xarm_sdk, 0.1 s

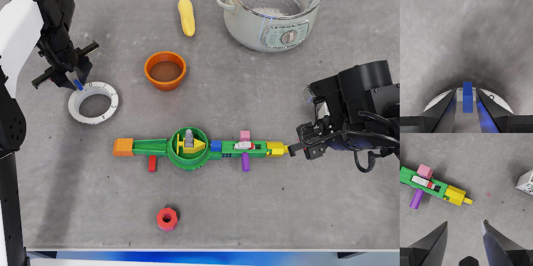R 289 -208 162, 39 16 -91, 39 -92 0, 34. L 471 298 43, 0 0 -100, 72 -70 0, 20. Camera 4 -1 706, 46 0 -89, 3 -100 2
right.set_servo_cartesian([289.0, -207.8, 161.7, -179.9, -25.0, 22.7])
right.set_gripper_position(331)
left.set_servo_cartesian([470.5, 297.9, 43.2, -180.0, 0.1, 45.9])
left.set_gripper_position(188)

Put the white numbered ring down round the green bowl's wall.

right.set_servo_cartesian([289.0, -207.8, 161.6, -179.9, -25.0, 22.8])
right.set_gripper_position(330)
left.set_servo_cartesian([470.5, 297.7, 43.2, -180.0, 0.1, 45.9])
left.set_gripper_position(166)
